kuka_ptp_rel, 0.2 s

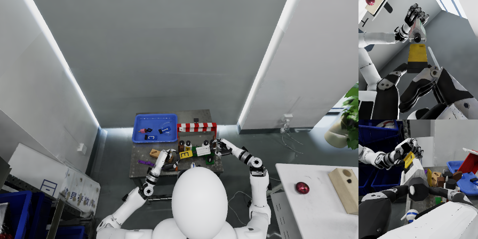R joints -31 -24 -7 -111 -7 42 53, 457 -140 206, -4 99 -13, 100 3 -5, 28, tips -5 111 212, -5 156 204, -15 117 145, -33 120 143, -51 125 142. L joints -20 37 -37 -114 1 -8 25, 419 56 189, -4 -95 31, 71 20 68, 35, tips 86 97 177, 88 162 182, 74 120 126, 90 121 117, 107 125 111. Camera -59 52 1117, 62 -1 -78, -1 -100 0

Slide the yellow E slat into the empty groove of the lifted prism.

R: GRIP(0.0)
L: PTP_REL {A1 -1.22, A2 -1.79, A3 -0.94, A4 -0.17, A5 -0.97, A6 2.02, A7 -0.15}
L: GRIP(0.0)
